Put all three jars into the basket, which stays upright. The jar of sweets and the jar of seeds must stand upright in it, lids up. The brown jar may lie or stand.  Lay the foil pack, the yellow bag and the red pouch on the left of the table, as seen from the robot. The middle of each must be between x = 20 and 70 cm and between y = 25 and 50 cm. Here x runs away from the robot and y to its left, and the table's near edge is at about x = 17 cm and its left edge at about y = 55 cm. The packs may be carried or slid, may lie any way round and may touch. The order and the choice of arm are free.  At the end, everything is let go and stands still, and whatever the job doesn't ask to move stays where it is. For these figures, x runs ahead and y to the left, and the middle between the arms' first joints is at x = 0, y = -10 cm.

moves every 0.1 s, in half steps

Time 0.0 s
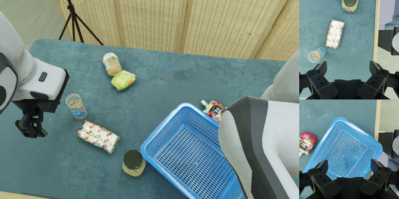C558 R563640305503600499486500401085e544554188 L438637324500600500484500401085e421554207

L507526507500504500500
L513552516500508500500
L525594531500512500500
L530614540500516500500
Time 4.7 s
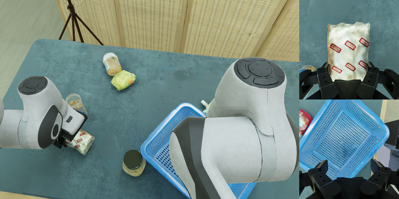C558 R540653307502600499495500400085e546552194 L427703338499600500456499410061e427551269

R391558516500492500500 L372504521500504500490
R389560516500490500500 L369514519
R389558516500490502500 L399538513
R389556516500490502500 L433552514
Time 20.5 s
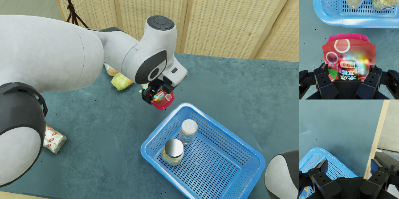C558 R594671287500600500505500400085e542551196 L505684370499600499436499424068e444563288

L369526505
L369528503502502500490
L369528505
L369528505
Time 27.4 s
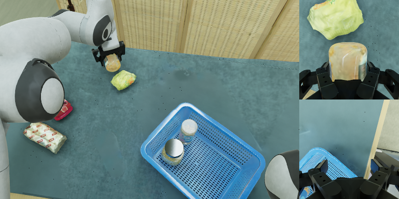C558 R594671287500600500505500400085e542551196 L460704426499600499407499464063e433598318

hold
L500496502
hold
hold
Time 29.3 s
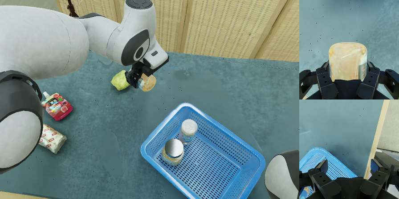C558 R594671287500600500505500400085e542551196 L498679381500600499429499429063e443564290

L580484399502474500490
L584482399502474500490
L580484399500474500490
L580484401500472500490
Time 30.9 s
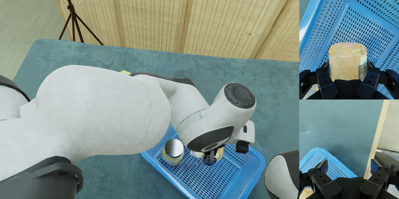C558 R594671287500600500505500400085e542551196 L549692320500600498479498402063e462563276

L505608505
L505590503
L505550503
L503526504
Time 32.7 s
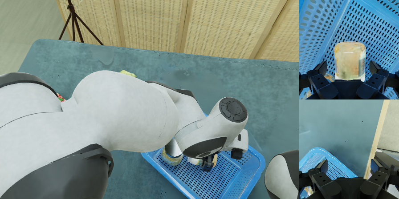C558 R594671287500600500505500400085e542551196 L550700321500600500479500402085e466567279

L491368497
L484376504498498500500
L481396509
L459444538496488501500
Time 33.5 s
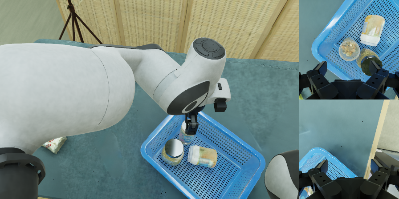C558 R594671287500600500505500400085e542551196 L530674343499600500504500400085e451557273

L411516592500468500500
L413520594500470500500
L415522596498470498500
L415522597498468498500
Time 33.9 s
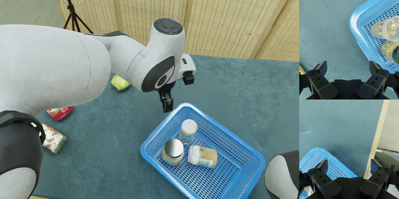C558 R594671287500600500505500400085e542551196 L510678364500600500529500404085e448559280

L413522598500468500500
L417524595500470500500
L417524595498470498500
L415528597498468498500
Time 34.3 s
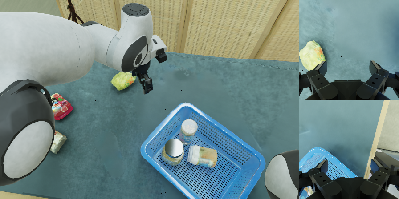C558 R594671287500600500505500400085e542551196 L491684385500600500551500414085e446565290

L415530597498470500500
L424538590498472500500
L430544585498472498500
L456548555500484498500
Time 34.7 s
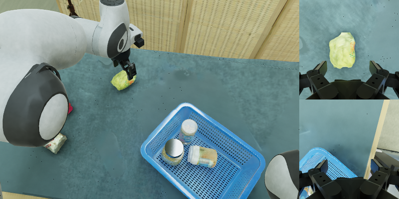C558 R594671287500600500505500400085e542551196 L474692404499600500568500426085e445575301

L481548525500494498500
L506524501
L504504499
L498494500
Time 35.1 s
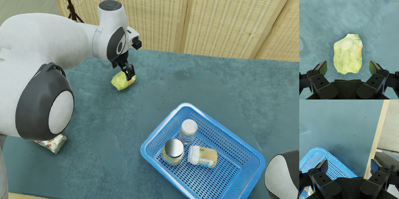C558 R594671287500600500505500400085e542551196 L473697406500600500569500428085e445578305

L499498496
L501502496
hold
hold
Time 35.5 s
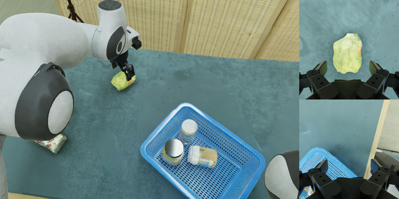C558 R594671287500600500505500400085e542551196 L473697406500600500569500428085e445579305

hold
L500518500
L498538502
L500550502
L501546504
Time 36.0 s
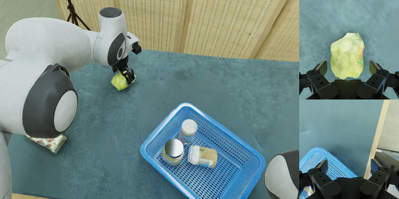C558 R594671287500600500505500400085e542551196 L473704405500600499569499428085e445581307

L503534504
L501532504
L501522504500500500460
L500508502500500500460
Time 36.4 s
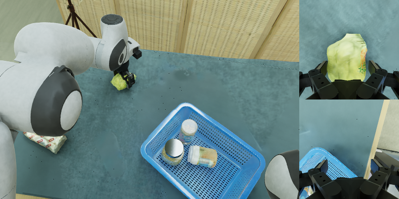C558 R594671287500600500505500400085e542551196 L473710406500600499569499428076e446585309

L500496502500500500460
L500496500500500500460
L500500500500500500460
L500500500500500500460
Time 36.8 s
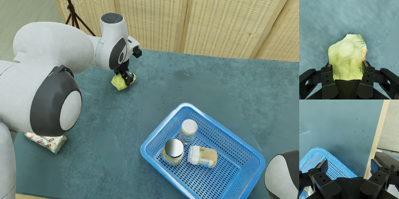C558 R594671287500600500505500400085e542551196 L473709406500600499569499428050e446584309

L500492498500500500460
L500480498500500500460
L500466498500500500460
L500456500
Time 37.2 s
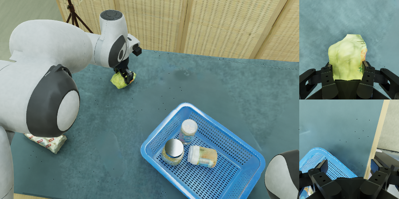C558 R594671287500600500505500400085e542551196 L473705406500600499569499428050e445583307

L500472500
L500492500
hold
hold
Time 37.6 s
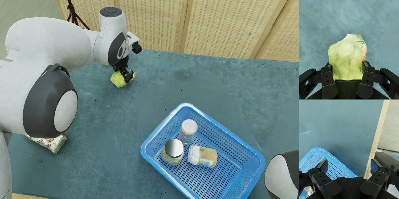C558 R594671287500600500505500400085e542551196 L473703406500600499569499428050e445581307

L500496502
L500496502
hold
hold
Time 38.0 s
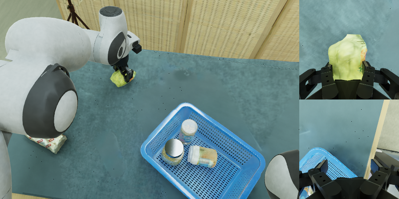C558 R594671287500600500505500400085e542551196 L473703406500600499569499428050e445581307

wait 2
L476492500500502500490
L451484499500504500490
L411476499500506500490
L391476498500510500490
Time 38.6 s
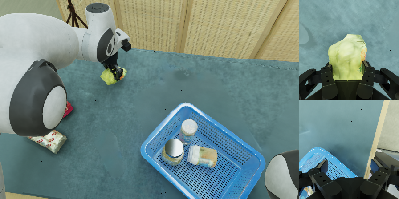C558 R594671287500600500505500400085e542551196 L460699406500600499566500425050e440578305

L379480500500510500490
L379484502500510500490
L381486503500510498490
L383486501500510498490
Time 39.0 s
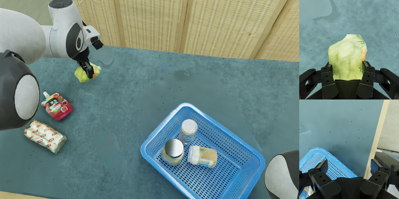C558 R594671287500600500505500400085e542551196 L433696407500600500560500420050e430574304

L381486500500510500490
L383486499498510500490
L407514500498508500490
L427542501500506498490
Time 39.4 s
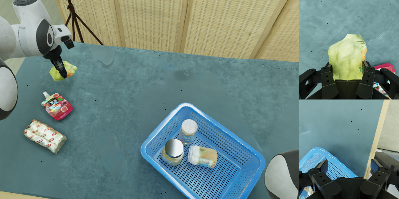C558 R594671287500600500505500400085e542551196 L410695406500600499555499417050e422575304

L468572503
L489578506
L503550506
L503524506
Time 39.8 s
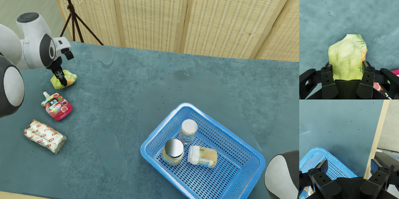C558 R594671287500600500505500400085e542551196 L407709406500600500554499416050e420581309

hold
hold
hold
hold
L500500500498500500535
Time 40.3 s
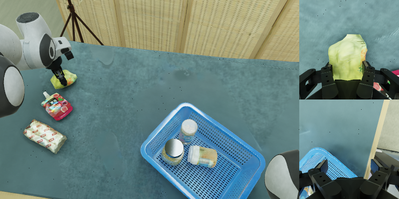C558 R594671287500600500505500400085e542551196 L407709407500600500554499416050e420581309

L500500500498500500535
L500500502500500500535
L500500500500500500527
L500474500500500500518
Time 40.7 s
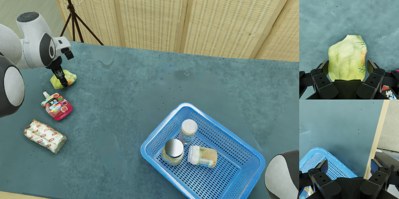C558 R594671287500600500505500400085e542551196 L407708407501600499554499416080e420580308

L500450500500500502509
L500408498
L501392494
L499412494
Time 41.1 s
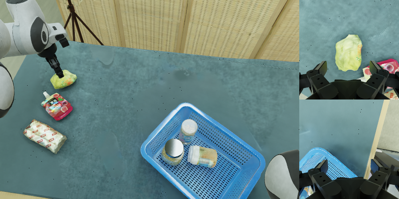C558 R594671287500600500505500400085e542551196 L407692407500600500554500416085e421574303

L499442494
L499482496
L502496498
hold
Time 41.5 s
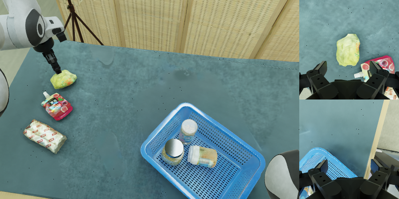C558 R594671287500600500505500400085e542551196 L407685407500600500554500416085e421571300

hold
hold
hold
hold
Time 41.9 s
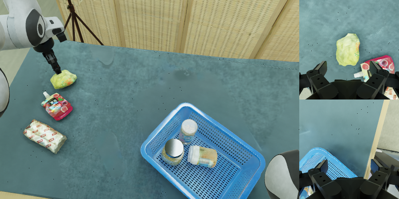C558 R594671287500600500505500400085e542551196 L407685407500600499554500416085e421571300

hold
hold
hold
hold
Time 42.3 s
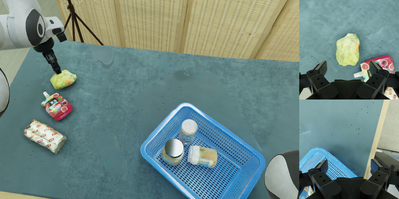C558 R594671287500600500505500400085e542551196 L407685407500600499554500416085e421571300

hold
hold
hold
hold
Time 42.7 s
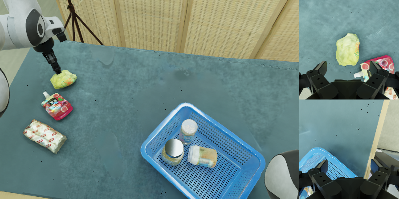C558 R594671287500600500505500400085e542551196 L407685407500600499554500416085e421571300

done
